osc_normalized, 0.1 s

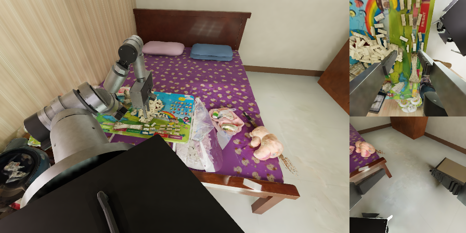R 406 -391 92, 81 2 -59, 4 -100 1, 92. L 333 545 98, 0 1 -100, -71 -70 -1, 40. Base. Head 52 44. Camera 119 43 580, 43 58 -69, 80 -60 0

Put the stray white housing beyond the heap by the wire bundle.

done
